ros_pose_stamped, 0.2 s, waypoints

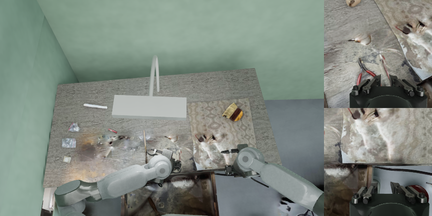R 392 -284 106, 8 5 -100, 15 -99 -3, 31. L 454 -34 53, 40 -25 -88, -30 -95 14, 21. Camera 65 9 1406, 45 3 -89, 5 -100 -1
right_pose: {position: {x: 0.3923, y: -0.2844, z: 0.1064}, orientation: {x: -0.996, y: -0.073, z: -0.044, w: 0.020}}
right_gripper: {position: 0.0314}
left_pose: {position: {x: 0.4538, y: -0.0336, z: 0.0526}, orientation: {x: 0.961, y: -0.131, z: 0.221, w: 0.101}}
left_gripper: {position: 0.0211}

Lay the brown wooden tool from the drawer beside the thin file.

right_pose: {position: {x: 0.3922, y: -0.2843, z: 0.1064}, orientation: {x: -0.996, y: -0.073, z: -0.043, w: 0.020}}
right_gripper: {position: 0.0319}
left_pose: {position: {x: 0.4367, y: -0.0150, z: 0.0595}, orientation: {x: 0.940, y: -0.245, z: 0.207, w: 0.117}}
left_gripper: {position: 0.0276}
